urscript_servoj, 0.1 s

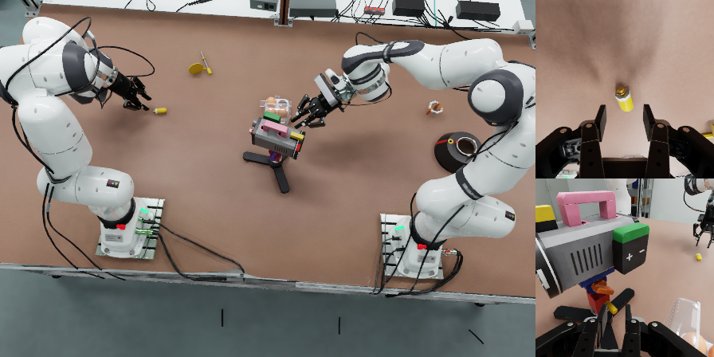R joints -17 29 51 -127 57 130 -133, 347 -66 170, -43 78 -45, 87 48 0, 26. L joints -4 17 16 -136 -49 132 -37, 459 532 61, -1 -50 -87, 100 -2 0, 46. Camera -302 10 1276, 36 1 -93, 6 -100 1
servoj([-0.2952, 0.4979, 0.8973, -2.2169, 0.9987, 2.2697, -2.3221]) # right
rq_move(180) # right
servoj([-0.0636, 0.2916, 0.2855, -2.3768, -0.8624, 2.2996, -0.6503]) # left
rq_move(122) # left

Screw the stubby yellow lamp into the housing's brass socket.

servoj([-0.0671, 0.3029, 0.2766, -2.3785, -0.8797, 2.3127, -0.6394]) # left
rq_move(123) # left
